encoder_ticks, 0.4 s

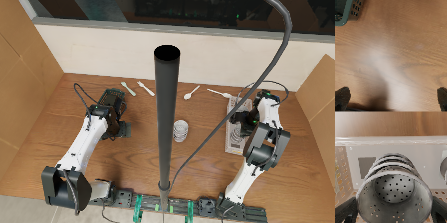R joints -17 118 98 -73 -5 -101, 367 -362 115, 0 8 -100, 99 -13 -1, 74. L joints -5 74 66 -72 -3 -16, 240 244 177, 16 5 -99, 23 -97 -1, 91. Camera -112 -8 930, 56 4 -83, 9 -100 2
1856,3387,3166,1221,1993,895,74,1994,2895,2797,1227,2014,1860,91

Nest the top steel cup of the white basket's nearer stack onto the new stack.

1896,3389,3344,1079,1983,973,70,1994,2895,2797,1227,2014,1860,92
